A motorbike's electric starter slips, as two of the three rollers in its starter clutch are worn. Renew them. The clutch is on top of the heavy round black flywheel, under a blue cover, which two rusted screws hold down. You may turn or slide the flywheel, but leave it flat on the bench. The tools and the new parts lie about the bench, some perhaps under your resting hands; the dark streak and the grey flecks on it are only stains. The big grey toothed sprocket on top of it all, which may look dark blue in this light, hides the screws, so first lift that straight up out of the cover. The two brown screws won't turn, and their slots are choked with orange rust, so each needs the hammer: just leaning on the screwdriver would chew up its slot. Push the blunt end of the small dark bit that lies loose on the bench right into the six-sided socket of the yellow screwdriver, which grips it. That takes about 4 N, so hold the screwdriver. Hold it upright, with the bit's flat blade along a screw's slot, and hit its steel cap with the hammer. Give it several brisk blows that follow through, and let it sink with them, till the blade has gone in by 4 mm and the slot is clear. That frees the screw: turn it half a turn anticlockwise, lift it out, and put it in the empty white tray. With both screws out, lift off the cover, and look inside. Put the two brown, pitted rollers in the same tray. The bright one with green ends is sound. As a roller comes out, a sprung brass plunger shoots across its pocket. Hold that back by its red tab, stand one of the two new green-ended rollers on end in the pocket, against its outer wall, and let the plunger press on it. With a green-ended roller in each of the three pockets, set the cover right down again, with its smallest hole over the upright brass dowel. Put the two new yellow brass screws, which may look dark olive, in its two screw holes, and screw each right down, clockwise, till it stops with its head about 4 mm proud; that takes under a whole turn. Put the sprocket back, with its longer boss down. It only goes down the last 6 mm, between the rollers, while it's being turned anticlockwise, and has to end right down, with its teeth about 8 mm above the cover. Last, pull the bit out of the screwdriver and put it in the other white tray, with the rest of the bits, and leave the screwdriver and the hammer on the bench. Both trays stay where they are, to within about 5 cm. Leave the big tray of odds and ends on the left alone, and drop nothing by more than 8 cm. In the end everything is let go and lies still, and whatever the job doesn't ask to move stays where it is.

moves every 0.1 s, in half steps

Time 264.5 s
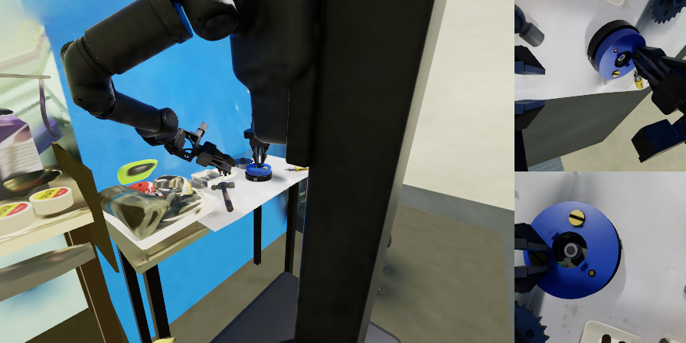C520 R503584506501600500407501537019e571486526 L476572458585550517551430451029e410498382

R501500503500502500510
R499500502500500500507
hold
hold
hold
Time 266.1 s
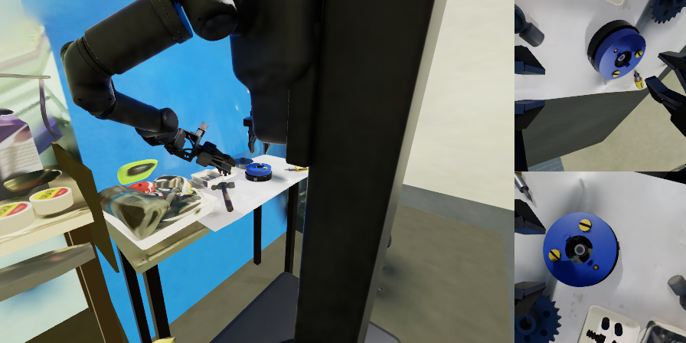C520 R501572506500600500406500534054e572481527 L476572458585550517551430451029e410498382

R460520500500478506500e471500509
R451522501501472509500e462498511
R446526502501466509500e455494513
R445526505502460507500e448490515
R447526510502458507500e443482515
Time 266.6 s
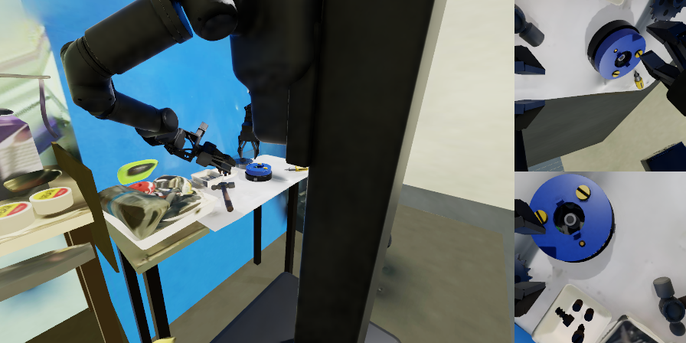C520 R488578505492600498400492504054e562480530 L476572458585550517551430451029e410498382

R453524517502456505500e441476515
R463520525503456503500e439468514
R470514536506456502500e440462512
R481508546507458498500e442458508
R489500553506462496500e445454505
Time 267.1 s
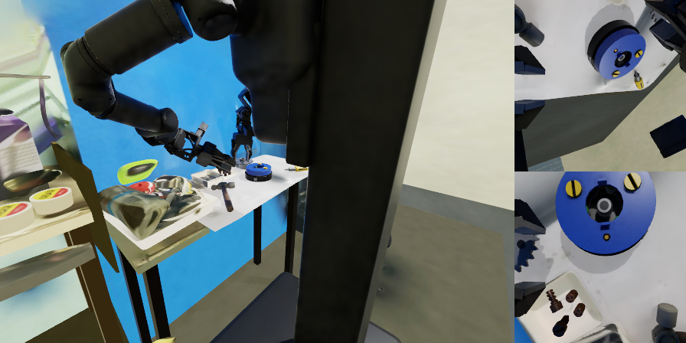C520 R480582511492600496407491465054e547472533 L476572458585550517551430451029e410498382

R496494558507468494500e450454503
R503488563507472492500e457454501
R508484560507476492500e464458500
R507482556507482494500e473464499
R508484543504488495500e480472497
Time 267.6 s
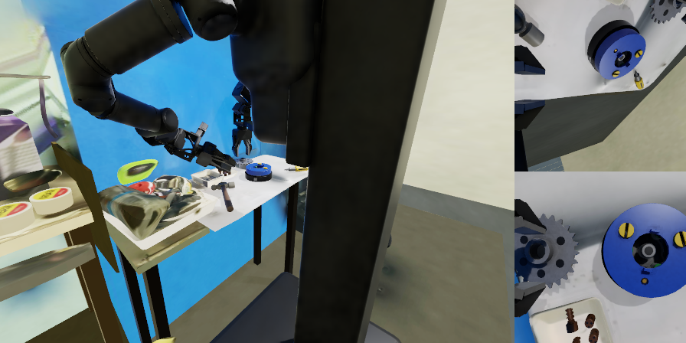C520 R481579524499600499417498445054e538462533 L476572458585550517551430451029e410498382

R505488527503494497500e488482498
R502494511e496494499
hold
hold
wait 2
R500516500e492510499
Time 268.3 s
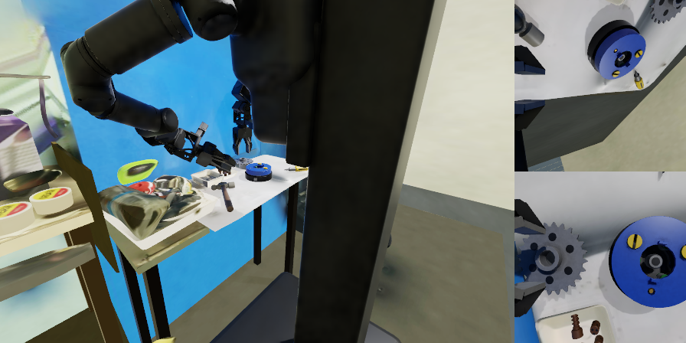C520 R482578527500600500418500443054e537460532 L476572458585550517551430451029e410498382

R501544496e481526495
R502552494e477532494
R506532496e486520497
R503510499
hold
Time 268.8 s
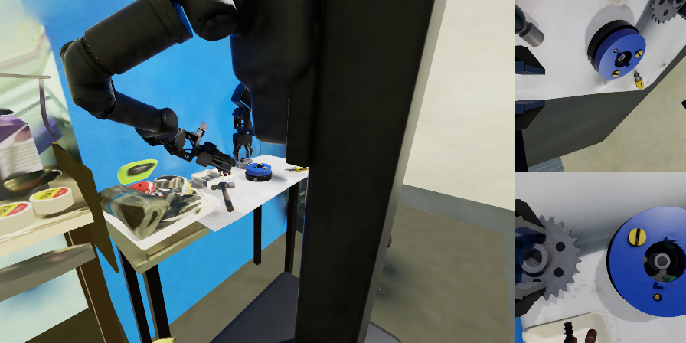C520 R482585526500600500418500443054e534464532 L476572458585550517551430451029e410498382

hold
hold
R500502500500500500460
R501502498500500500460
R502502501500500500460
R502502501500500500467
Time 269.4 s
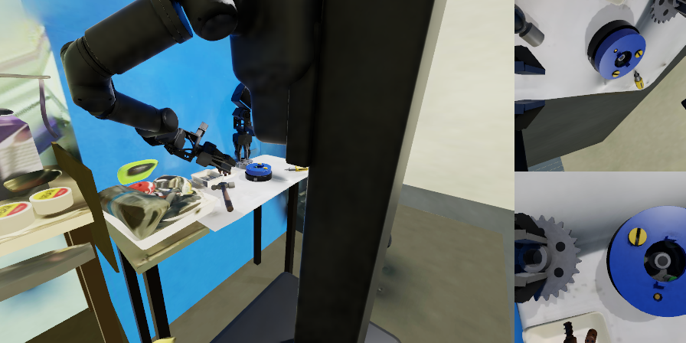C520 R482585526500600500418500443034e534464532 L476572458585550517551430451029e410498382

R503500499500500500467
R503500499500500500467
R500468500
R502434501
R494414504
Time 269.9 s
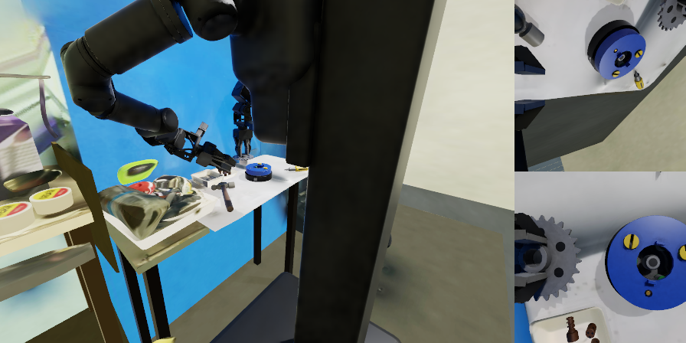C520 R482578526500600500418500443034e537459532 L476572458585550517551430451029e410498382

R495414502
R495414502
R495414502
R493446502
R493480502
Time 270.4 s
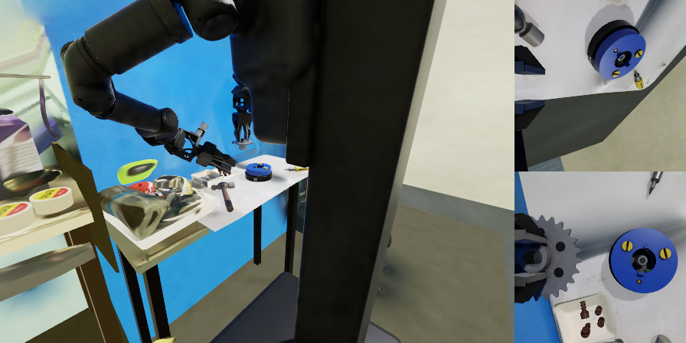C520 R482561526500600500418500443034e544451533 L476572458585550517551430451029e410498382

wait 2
R499500497e500500500
R499504487497504501490e500500500
R501512475497510503490e502502501
R506518462497514503490e504506501
R510522450497516503490e506508500
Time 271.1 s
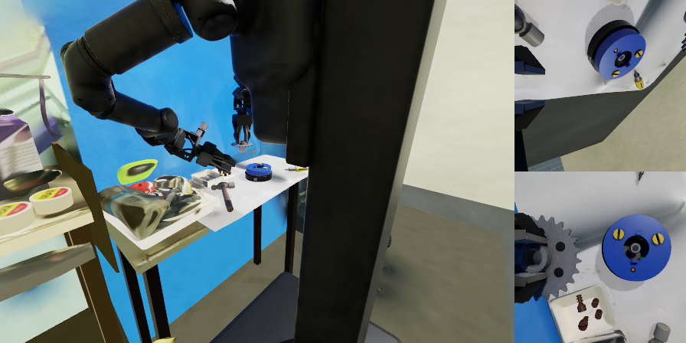C520 R482563521497600499413497450034e545451533 L476572458585550517551430451029e410498382

R517524442497520503490e508508501
R525524439495522502490e508508501
R532522437496522500490e508510501
R539520440498524499490e508510501
R545516440499524497490e508510501
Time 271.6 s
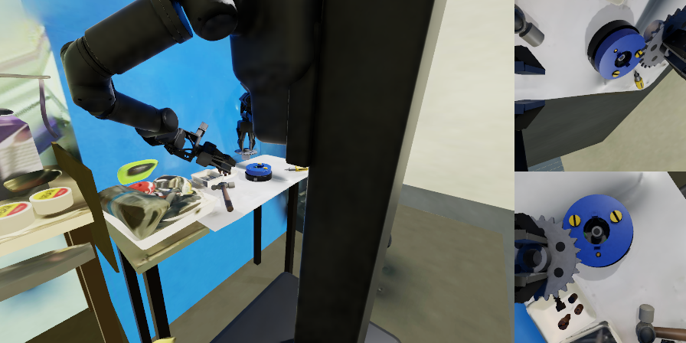C520 R488568506495600499405495470034e547453533 L476572458585550517551430451029e410498382

R552512447498522495490e508510501
R551508453500520496490e508508501
R551504461502518494490e506508500
R544502467500514494490e506506500
R534500476500510496490e504504500
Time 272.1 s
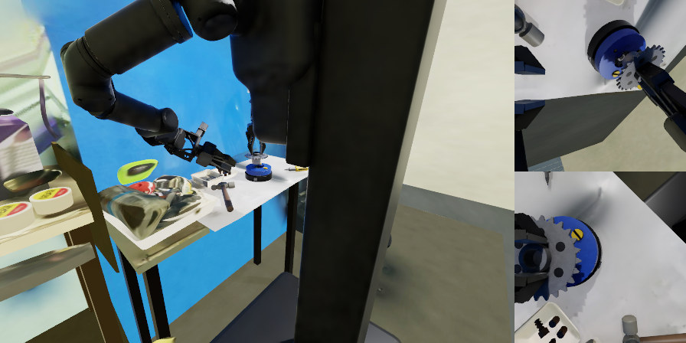C520 R499570497499600500401499486034e548455533 L476572458585550517551430451029e410498382

R522500487501506498490e504504501
R509500493e502502501
hold
hold
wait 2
R498506499
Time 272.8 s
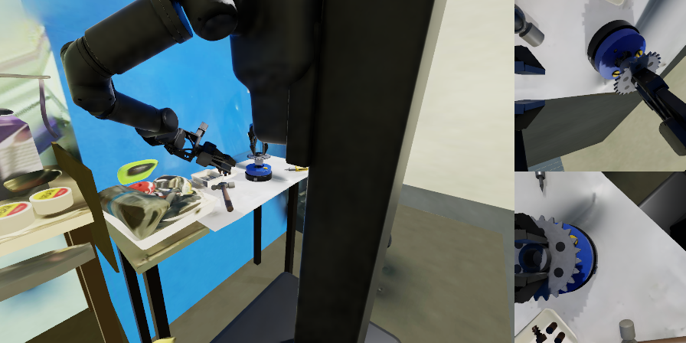C520 R501570496500600500401500488034e549455533 L476572458585550517551430451029e410498382

R498512499
R498516499500496500490
R500516500500492500490
R502514501500490500490
R502514501501492498490
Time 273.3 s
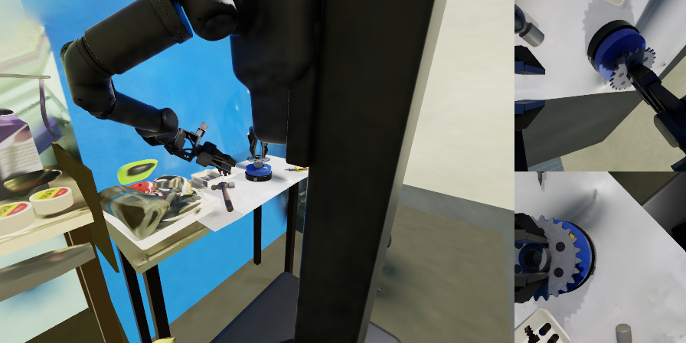C520 R501573496499600500401499483034e546456533 L476572458585550517551430451029e410498382

R502514501501492498490
R500512500500492500490
R502510501500494500490
R502510501500494500490
R502510501500494500490
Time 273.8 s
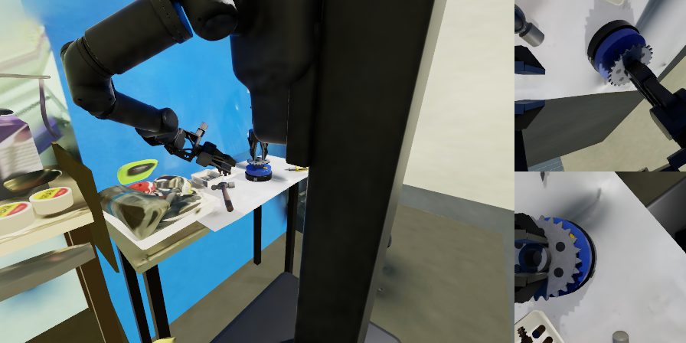C520 R501576496499600500402499478034e544457533 L476572458585550517551430451029e410498382

R501512498501492498490
R501510498500494500490
R501506498498480499490
R500504500498466499490
R500502500500460500490
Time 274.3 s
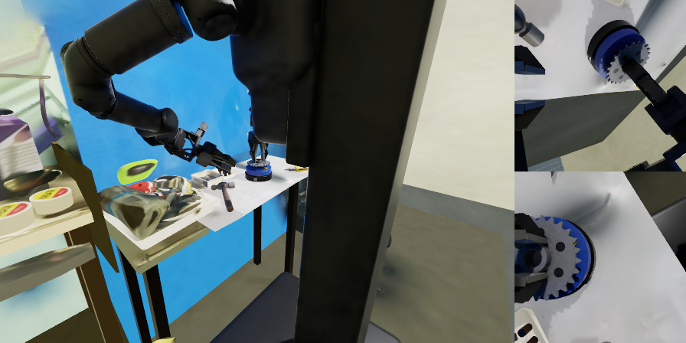C520 R501577496500600500407500464034e541456533 L476572458585550517551430451029e410498382

R501502498500460500490
R501502498500460500490
R500502500500460500490
R500502500500458500490
R500502500500458500490
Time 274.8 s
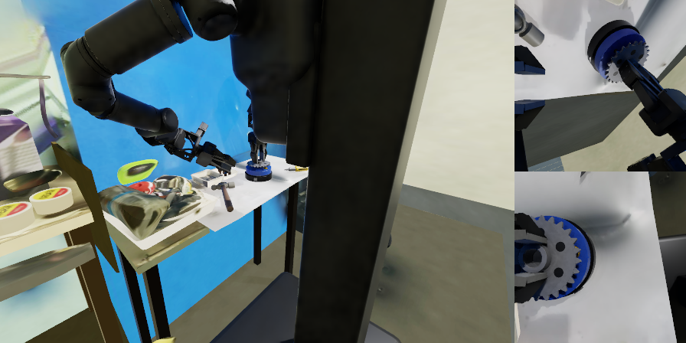C520 R501578496500600500429500430034e532451531 L476572458585550517551430451029e410498382

R500502500500460500490
R500502500500462500490
R500502500501460498490
R498504499501460498490
R500504500500460500490
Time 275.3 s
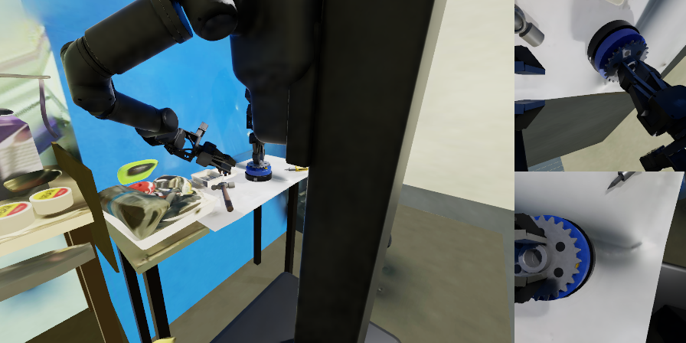C520 R501579496500600500459500409034e523447528 L476572458585550517551430451029e410498382

R500502500500460500490
R500502500500460500490
R498502499500460500490
R498502499500478500490
hold
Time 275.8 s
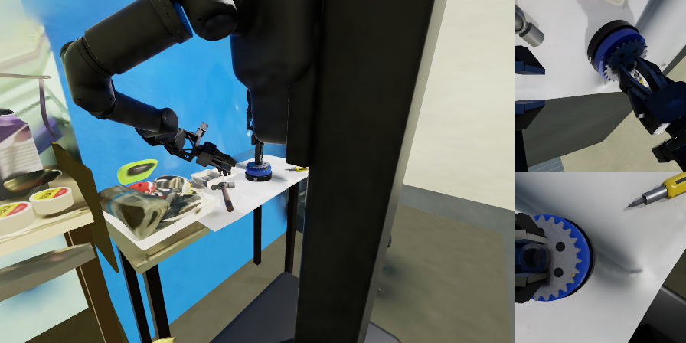C520 R502579496500600500485500401034e517445525 L476572458585550517551430451029e410498382

hold
hold
R498500499498500499519
R498500499498500499519
R500500500500500500516
R501500503502500501505
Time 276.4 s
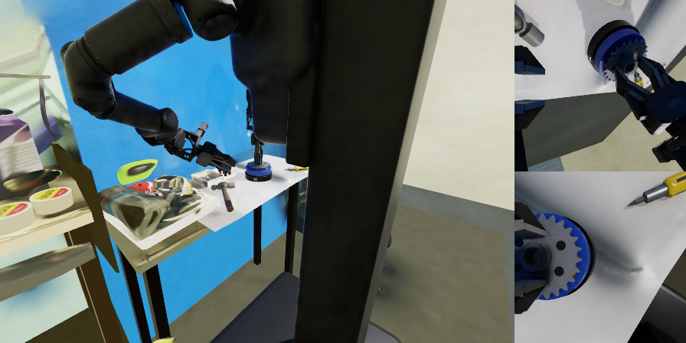C520 R501579495500600500485500401050e517445524 L476572458585550517551430451029e410498382

hold
hold
hold
R502460501
R502420501
R496400505
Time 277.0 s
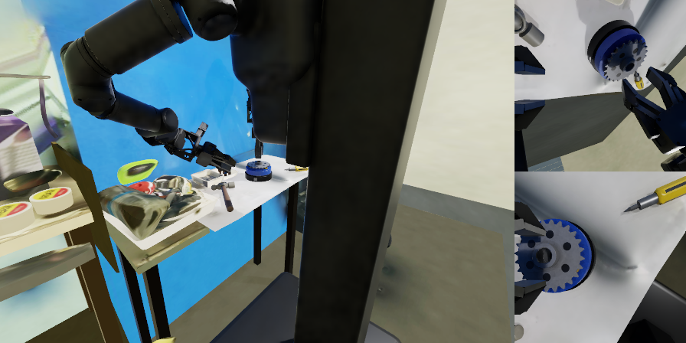C520 R502569495500600500485500401051e520437524 L476572458585550517551430451029e410498382

R493400506
R494440504
R494480504
hold
hold
R502500501498504499500e503502503
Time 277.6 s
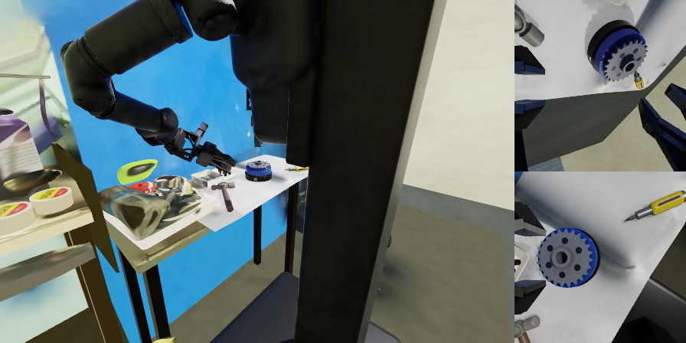C520 R501560496500600500485500401051e526428522 L476572458585550517551430451029e410498382

R506506500494514498500e515512512
R510514502489528496500e530526522
R517522500482544491500e548540532
R523528500476556489500e565554537
R527532497470566489500e582564539
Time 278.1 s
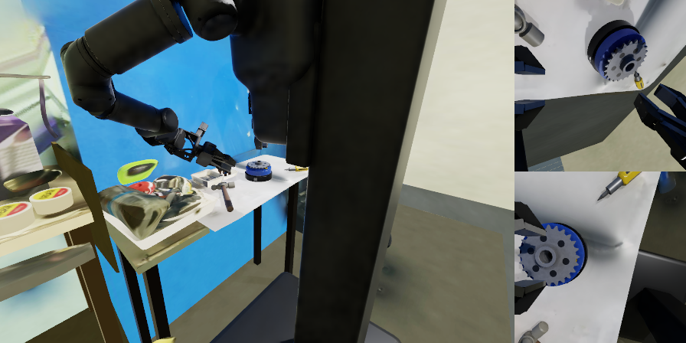C520 R505564495504599484450488414051e538437528 L476572458585550517551430451029e410498382

R531534492466576489500e595572533
R535536492461584486500e609578523
R541536494457592484500e617582511
R540536502456596486500e625580495
R545534512455600488500e632576478
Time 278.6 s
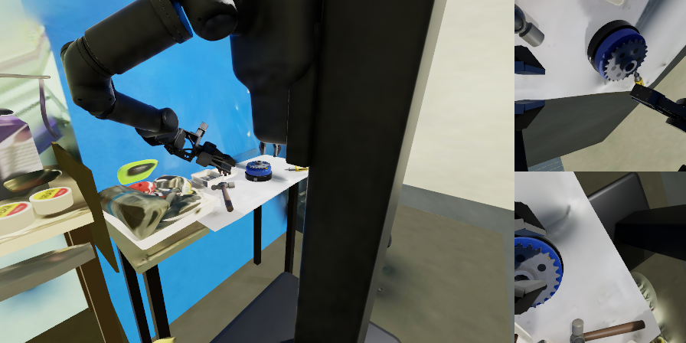C520 R514571494486585450404476485051e566455531 L476572458585550517551430451029e410498382

R550534525457602490500e631570463
R561534537460600492500e626560446
R578536548465598491500e620548435
R590534557471594492500e608536427
R601530561477588492500e597524423
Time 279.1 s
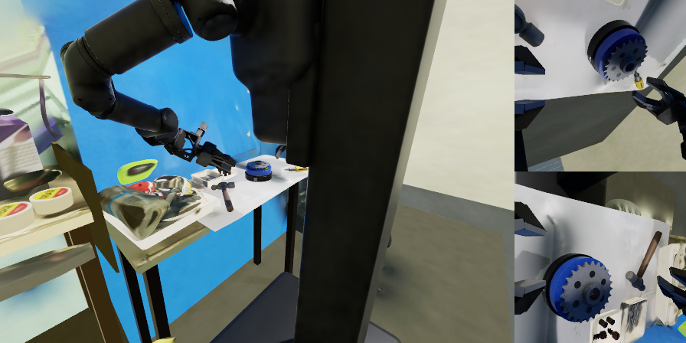C520 R528578504448571452425489565051e594468518 L476572458585550517551430451029e410498382

R615528559484580492500e584514422
R608522548488570493500e567510429
R597516542493556495500e550502440
R581510528497540497500e536500454
R552508515500524496500e521498472
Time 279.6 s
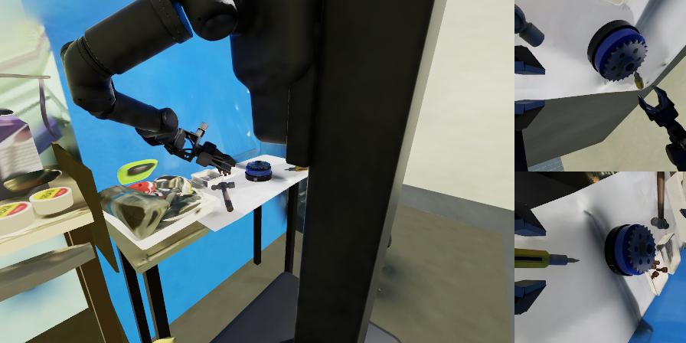C520 R554583516431570482474499597051e610470502 L476572458585550517551430451029e410498382

R521502506499510497500e508498490
R503498503
hold
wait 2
R497504501e499504502
R494516500e497516501
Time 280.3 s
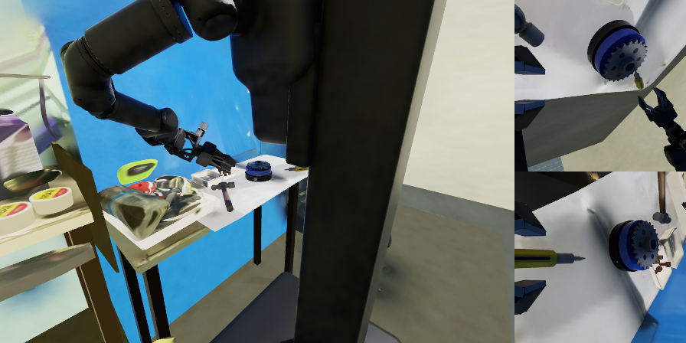C520 R555584516431571484477500597051e611471500 L476572458585550517551430451029e410498382

R491530497e493528502
R484538496500502500500e490536503
R479540499e487536506
R478534501e487532506
R485522501e490520505
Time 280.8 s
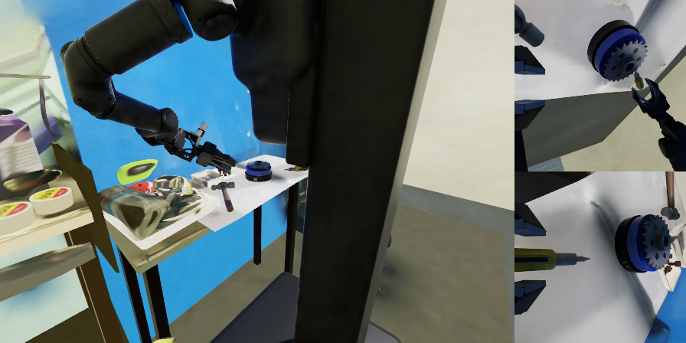C520 R551592515431571484478500598051e609478501 L476572458585550517551430451029e410498382

R493508502e495508502
hold
hold
hold
hold
R500502500502498501460
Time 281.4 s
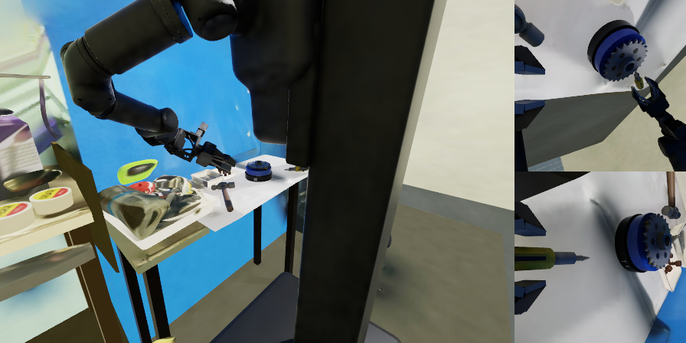C520 R551593515431570484478500598051e608479501 L476572458585550517551430451029e410498382

R500500500502498501460
R500500500500500500460
R500500500498500499475
R500500500500500500475
R500500500500500500475
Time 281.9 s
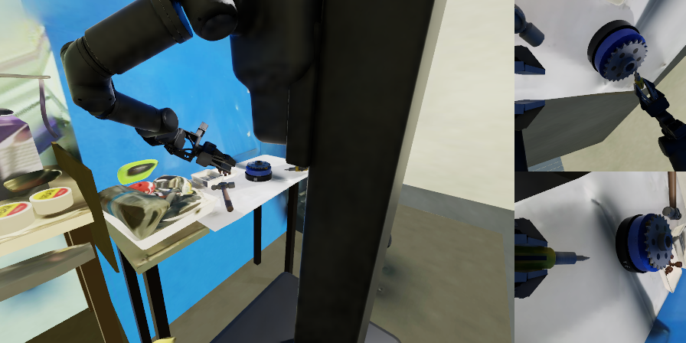C520 R551593516431571484477500597026e607478503 L476572458585550517551430451029e410498382

R500466500
R504436501
R500454489
R505462468493492495490e372466598
R512436479495498496490
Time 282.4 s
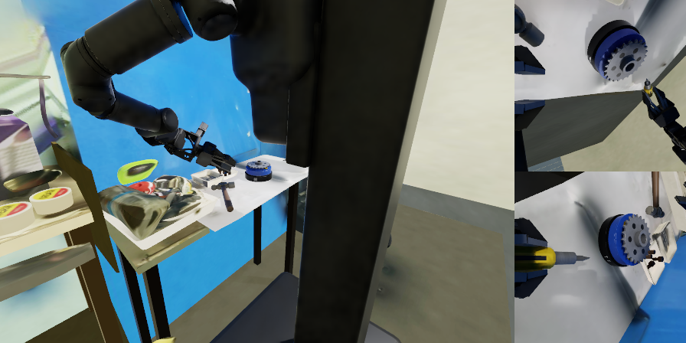C520 R550582517429569487480498598026e590468521 L476572458585550517551430451029e410498382

R510424491496494494490
R508420495
R503452497
R503484499
hold
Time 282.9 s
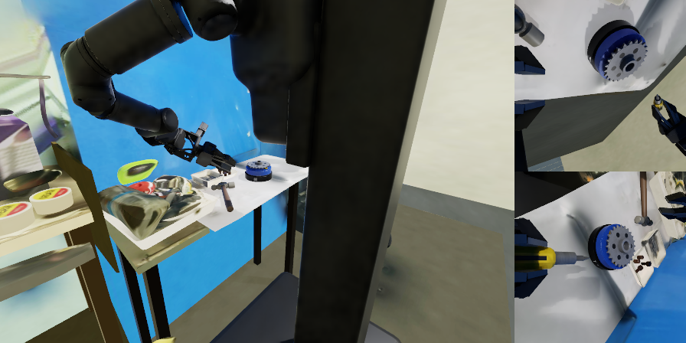C520 R551568516431571484477500597026e575458529 L476572458585550517551430451029e410498382

hold
R494502493e503502499
R485508477497496503490e504506500
R469516457494492504490e507512498
R455522437492488505490e510516495
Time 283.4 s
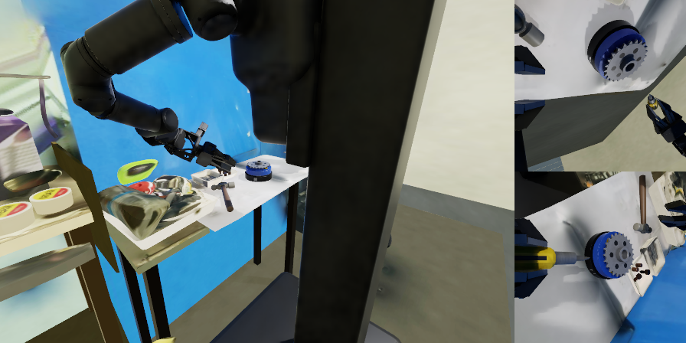C520 R548571510432570479472502596026e576459529 L476572458585550517551430451029e410498382

R442524421488482509490e515520495
R430522412490478511490e517524494
R421516413494478511490e518522492
R415508418496476511490e519520490
R411500425501474515490e521522490
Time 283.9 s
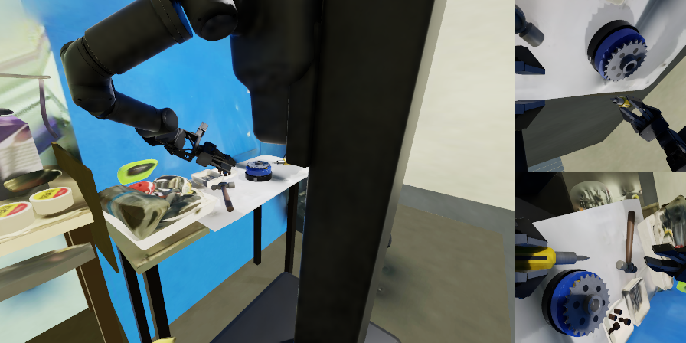C520 R533576490434564462454505589026e580464527 L476572458585550517551430451029e410498382

R409494439505474515490e521520489
R412490455510476512490e524516487
R414484473515478512490e524512487
R421478488519482511490e522510487
R428476504522484510490e521506489
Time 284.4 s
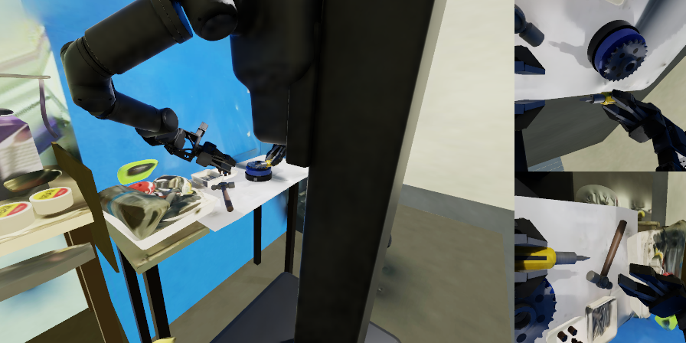C520 R512574480438564455435490576026e585468524 L476572458585550517551430451029e410498382

R435476514520488509490e519506488
R445476522521492508490e517504489
R459480523518494504490e516500491
R470482519514496503490e511500493
R482488515509498503490e508500496
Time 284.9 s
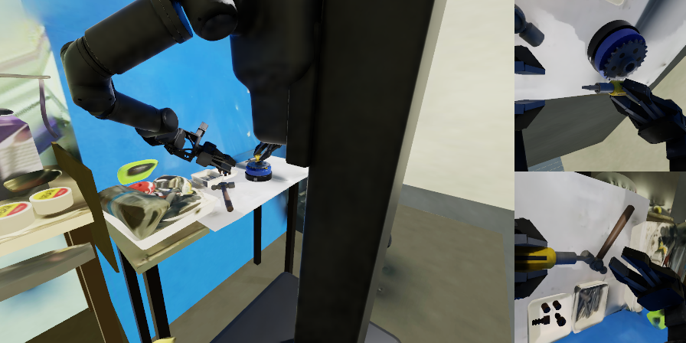C520 R500570485438568461430475567026e589468522 L476572458585550517551430451029e410498382

R492492504e503500497
R497496501
hold
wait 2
L518494526e503498527
L553484575e513494581
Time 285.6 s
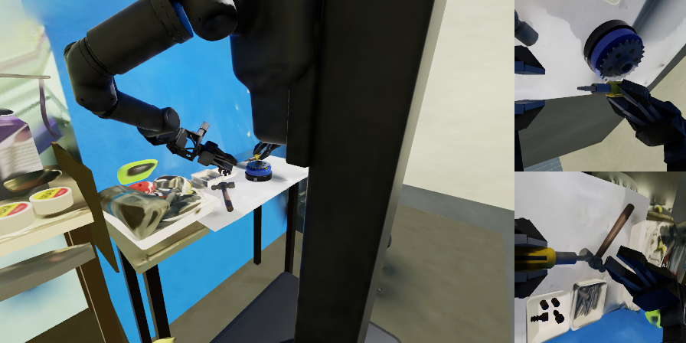C520 R500569485438568461430474566026e589468522 L479571462585550517551429452029e410498385

L563480585e517488594
L532488546e510490553
L501502509
L496504499
hold
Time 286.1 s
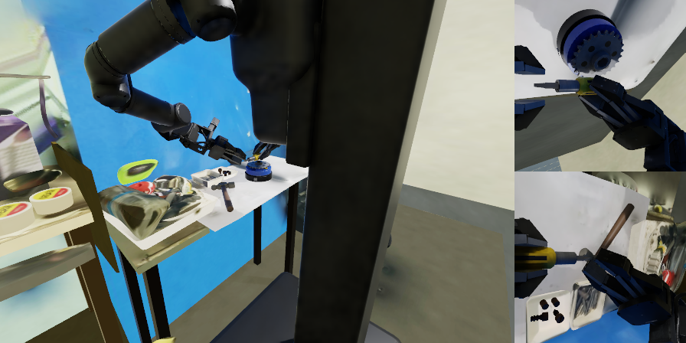C520 R500569485438568461430473566026e589468522 L485569471585550516551429451029e412497396

hold
L505500510500498500495
L511500517500498500495
L520498522
L521500523
L512500513500500500475
